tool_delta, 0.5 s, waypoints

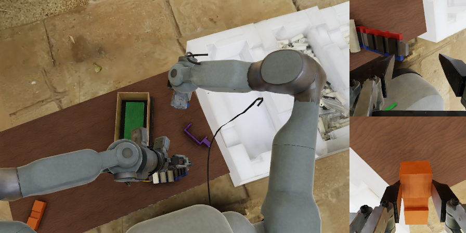R 14 1205 498, -7 96 28, -99 -11 12, 34. L 31 1103 181, 55 83 7, 82 -56 10, 56. Camera 1447, 0 95 30, 100 0 0

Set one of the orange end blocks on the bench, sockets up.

R539509439435499514466 L505498498498502500499
